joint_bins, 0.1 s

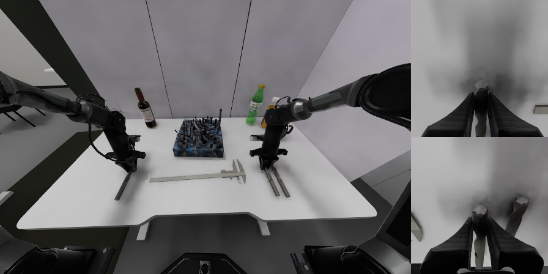R joints 8 119 -67 0 61 4, 293 -265 25, -28 -1 -96, 5 -100 -1, 16. L joints -2 112 -60 0 55 -2, 281 300 28, -23 0 -97, 1 -100 0, 16. Camera 17 -11 456, 73 0 -68, 0 -100 0

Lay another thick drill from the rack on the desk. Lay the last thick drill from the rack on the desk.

128 129 128 128 127 128 0 128 129 129 128 126 128 0
